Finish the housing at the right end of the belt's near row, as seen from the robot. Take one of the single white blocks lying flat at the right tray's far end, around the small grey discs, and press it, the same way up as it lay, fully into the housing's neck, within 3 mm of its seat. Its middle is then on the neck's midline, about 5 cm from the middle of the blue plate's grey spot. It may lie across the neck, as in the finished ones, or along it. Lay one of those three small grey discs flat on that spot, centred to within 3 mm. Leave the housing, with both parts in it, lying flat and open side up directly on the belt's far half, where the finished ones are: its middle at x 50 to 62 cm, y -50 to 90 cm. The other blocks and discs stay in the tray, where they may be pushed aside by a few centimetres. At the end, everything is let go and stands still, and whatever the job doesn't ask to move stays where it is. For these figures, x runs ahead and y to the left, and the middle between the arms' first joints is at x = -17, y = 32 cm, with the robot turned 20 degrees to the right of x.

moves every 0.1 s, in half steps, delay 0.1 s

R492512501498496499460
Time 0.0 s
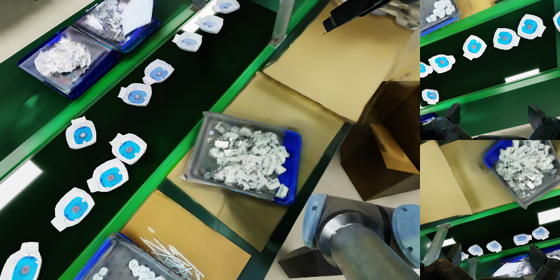C561 R565580361472587541417499445087 L379586237473589537417498445088

R483524499498494496460
R460556499495484491460
R444580499493476487460
R424608498490468484476
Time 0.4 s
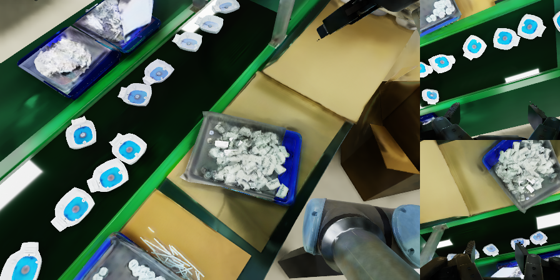C561 R560586361472588538420501440050 L379586237473589537417498445088

R417620497489466481485
R412628498489464481500
R412628498488462480500
R412628498488462480500
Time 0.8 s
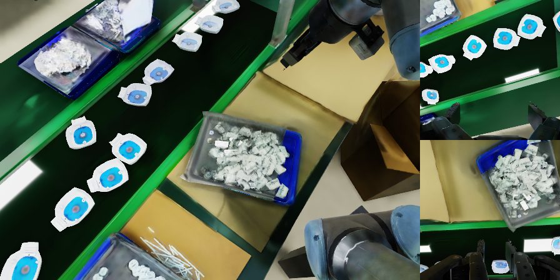C561 R545608361476593526436505424030 L379586237473589537417498445088

R410628497488462480500
R412628498489462481500
R412628498489462481500
R412628498489462481500
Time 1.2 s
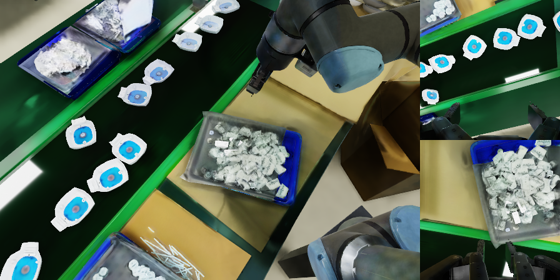C561 R529631361483598514457505410030 L379586237473589537417498445088

R412626498488462480500
R410624499489462478500
R412626501491462480500
R430620500493470484500
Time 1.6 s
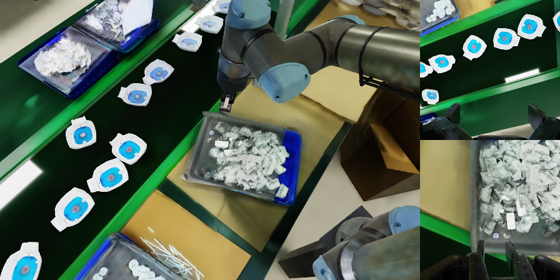C561 R513654361493600504480503402030 L379586237473589537417498445088

R449614500493478489500
R474582500497490495500
R487556500
R497524500
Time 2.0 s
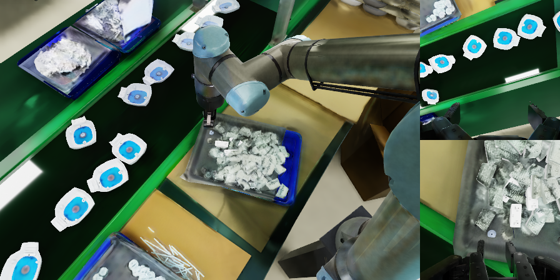C561 R505672361499600500492500400030 L379586237473589537417498445088

R500512497
hold
hold
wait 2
R500512500500500500490
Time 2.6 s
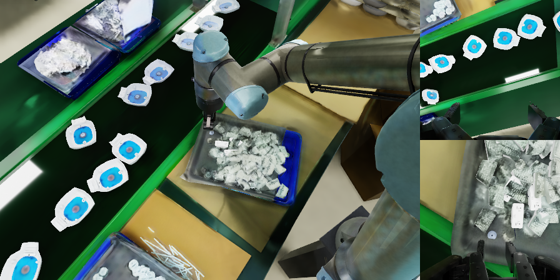C561 R504674360499600500493500400030 L379586237473589537417498445088

R500524503500500500490
R500548503500500500491
R502560504
R503556503
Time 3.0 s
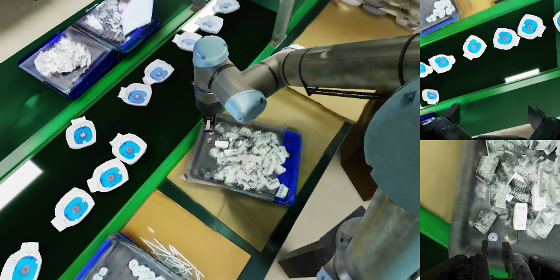C561 R504680361499600500493500400021 L379586237473589537417498445088

R502540501
R500522500
R500514500
R502506501
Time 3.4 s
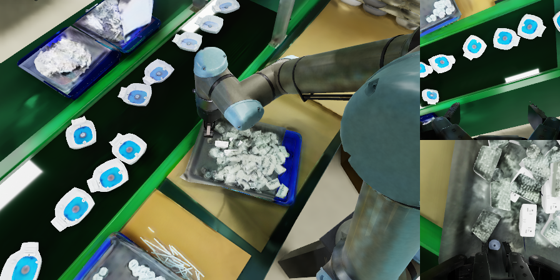C561 R504686361499600500493500400021 L379586237473589537417498445088

hold
hold
hold
R501502498498500499480
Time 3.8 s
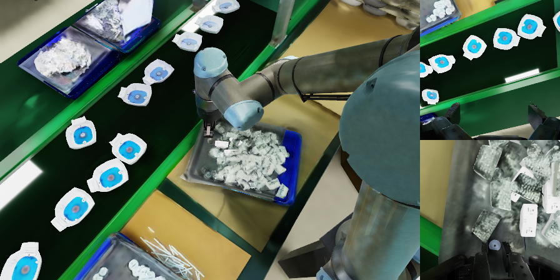C561 R504687361499600500493500400021 L379586237473589537417498445088

R501502498498498499480
R501502498500498500480
R502502501500500500486
R500502500500500500486
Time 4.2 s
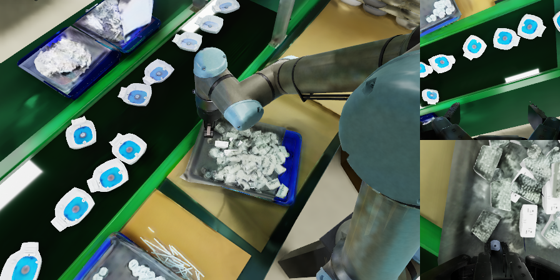C561 R504687361499600500493500400014 L379586237473589537417498445088

R500502500498500499486
hold
hold
hold
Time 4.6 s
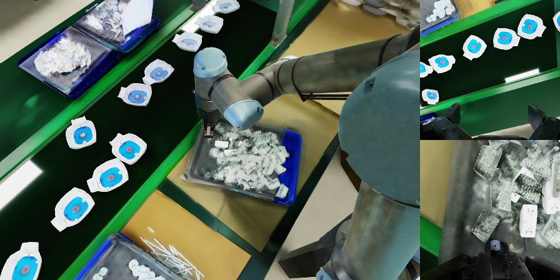C561 R504687361500600500493500400014 L379586237473589537417498445088

R500488500
R500476500
R481444498
R460422496
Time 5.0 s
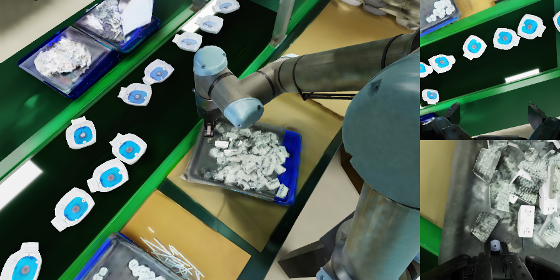C561 R504684361500600499493499400014 L379586237473589537417498445088

R419420486
R391434479
R365464473
R361486472
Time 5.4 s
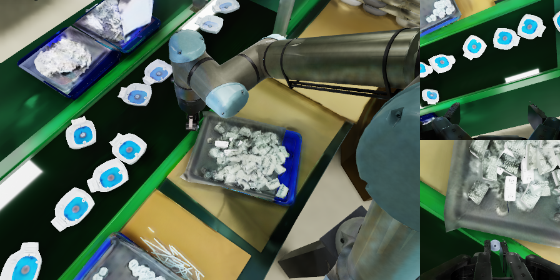C561 R490672358500600500493500400014 L379586237473589537417498445088

R357500470
R356498471
R356504471
R358512472
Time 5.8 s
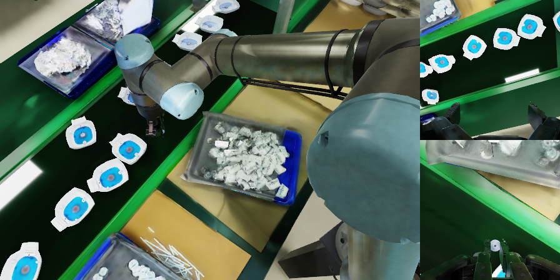C561 R464671352500600500493500400014 L379586237473589537417498445088

R379530474
R398542479
R434540486
R456528490
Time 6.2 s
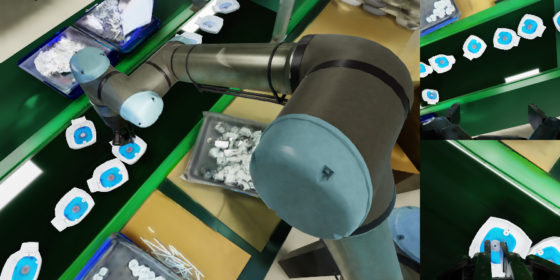C561 R443676348500600500493500400014 L379586237473589537417498445088

R483514496
R490506500
hold
hold
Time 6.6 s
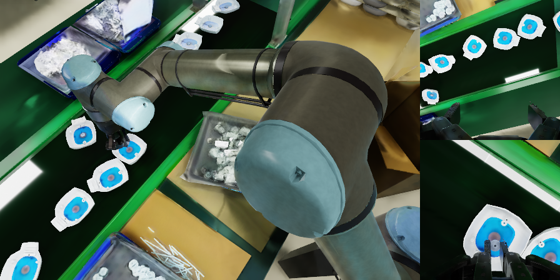C561 R439679347500600500493500400014 L379586237473589537417498445088

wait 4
R498514499
R497526497
R498542496
R501550496
R503540497
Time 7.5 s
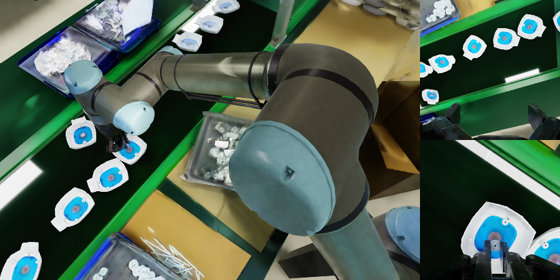C561 R438684347500600500493500400014 L379586237473589537417498445088

R503526500
R503510500
R503506500
hold
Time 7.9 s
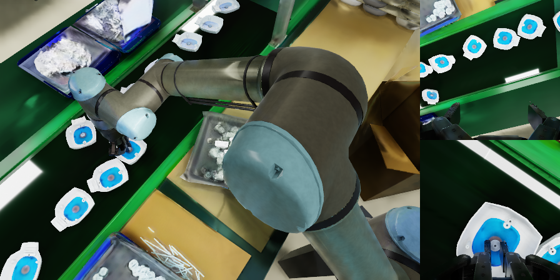C561 R438688347500600500493500400014 L379586237473589537417498445088

hold
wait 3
R500500500500500500514
R500498500502500501510
R502484501502500501510
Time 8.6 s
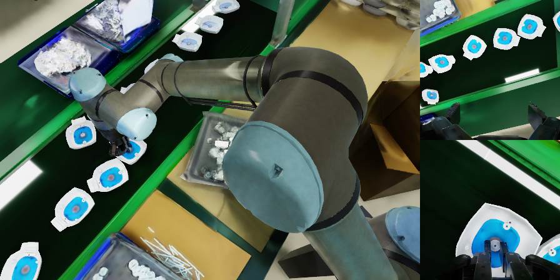C561 R438688347500600500493500400018 L379586237473589537417498445088

R504470501
R527438501
R549416503500502500500
R591414505
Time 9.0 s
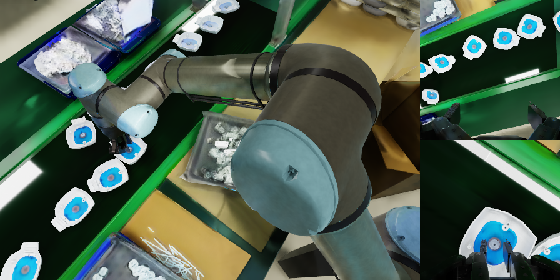C561 R441682347500600500493500400024 L379586237473589537417498445088

R619430506
R644462506500502500500
R649482507
R653496508
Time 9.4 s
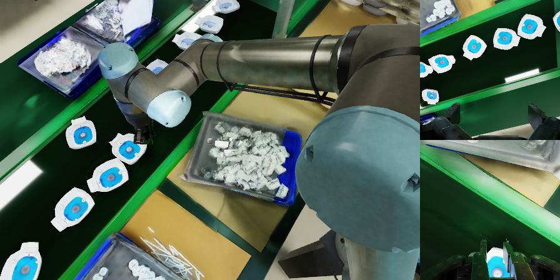C561 R463672348500600500492500400024 L379586237473589537417498445088

R653496508502502501500
R651498507
R651502507500504500500
R636514507
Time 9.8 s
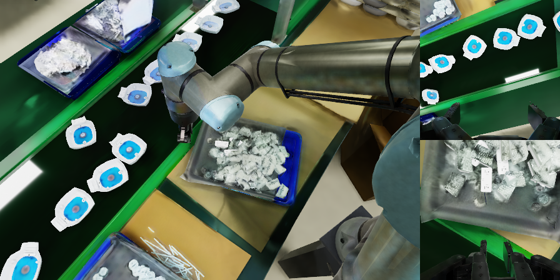C561 R492672349500600500491500400024 L379586237473589537417498445088

R620526507
R582528504
R553520504
R519508502
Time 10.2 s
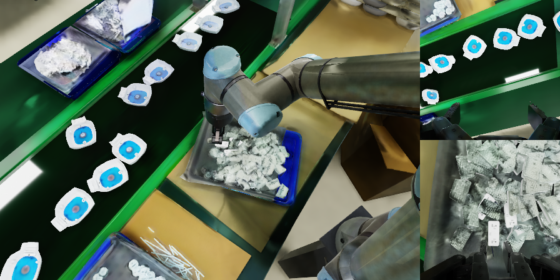C561 R512676350500600500490500401024 L379586237473589537417498445088

R507502501
hold
hold
R496502502502510501507
R493504502502518501507
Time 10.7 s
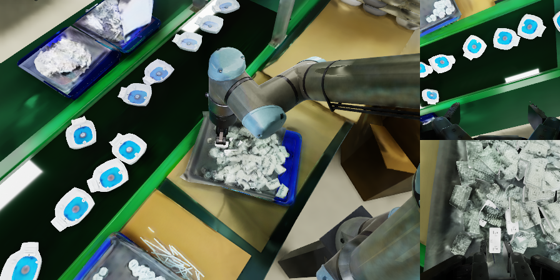C561 R513677350500600500489500401024 L379586237473589537417498445088

R487510503500542500507
R485516503500558500500
R481518508500570500500
R481518508500566500500
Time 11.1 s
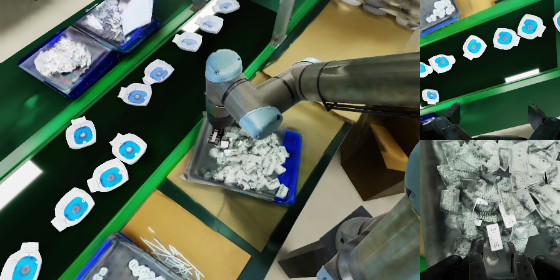C561 R511679351500600500462500407031 L379586237473589537417498445088

R485524506500542500500
R490530502500520500500
R497528500
R498524499
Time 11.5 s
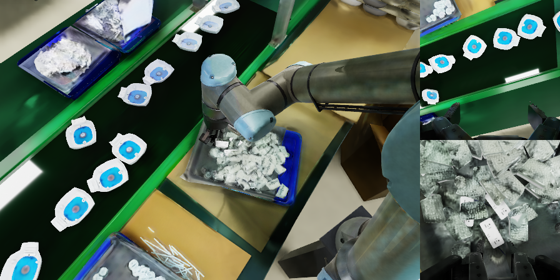C561 R509683352500600500441500419031 L379586237473589537417498445088

R502512501
R503506503
R502502507
R501502511
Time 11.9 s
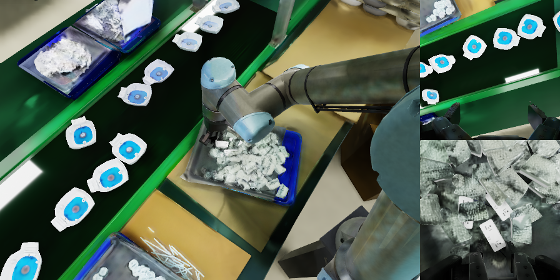C561 R509685352500600500441500419031 L379586237473589537417498445088

R499500514
R499500514
R498500509
hold
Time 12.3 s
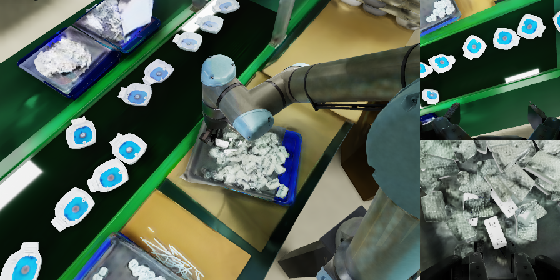C561 R509685354500600500441500419031 L379586237473589537417498445088

hold
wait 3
R495500493500486500491
R492500488500472500491
R496500486500452500492
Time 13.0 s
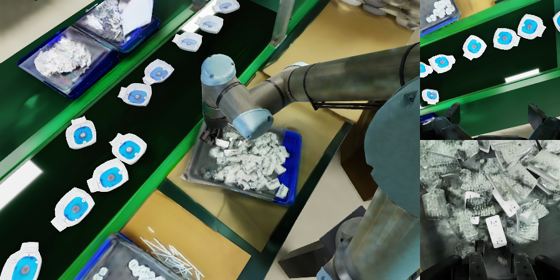C561 R509685354500600500444500417027 L379586237473589537417498445088

R503500487500442500500
R516500487500458500500
R522498489500482500500
R522498492
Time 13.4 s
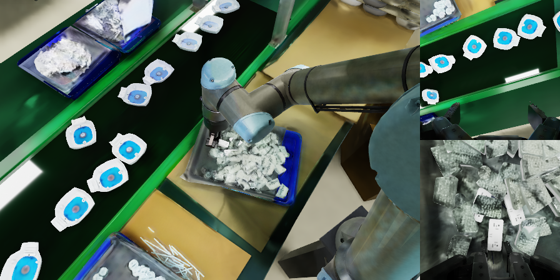C561 R510686352500600500470500405022 L379586237473589537417498445088

R518498494
R511498496
R507498498
hold
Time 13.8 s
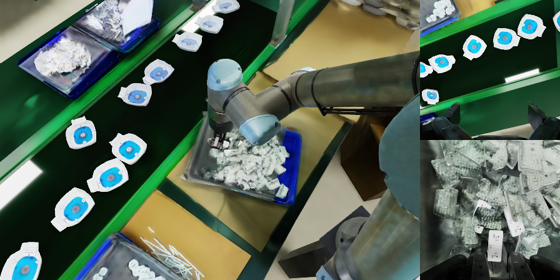C561 R513685351500600500470500405022 L379586237473589537417498445088

hold
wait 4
R500500500500500500478
R500500500500500500478
R500500500500500500479
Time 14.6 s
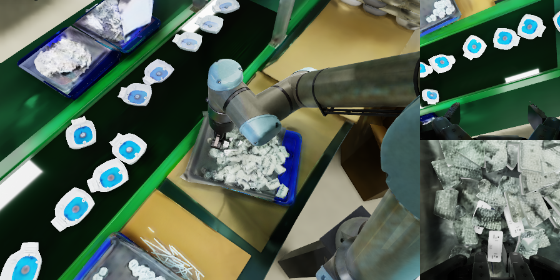C561 R513685351500600500470500405020 L379586237473589537417498445088

R500500500500500500483
R498486499500500500482
R497472500500500500483
R472448500500486500490
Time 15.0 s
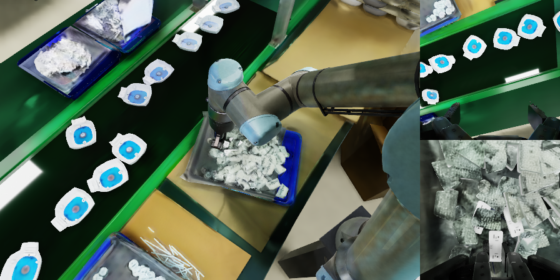C561 R513684351500600500470500405018 L379586237473589537417498445088

R446432503502472501490
R402434503500454503490
R378446504499446502490
R354472503500440500490
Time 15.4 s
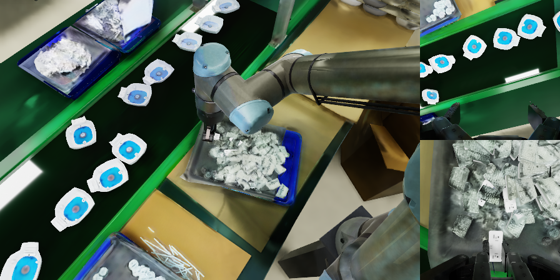C561 R502673351499600500489500401018 L379586237473589537417498445088

R351490503501438498490
R351504503500440500490
R353504504498440499490
R351502503498440499490
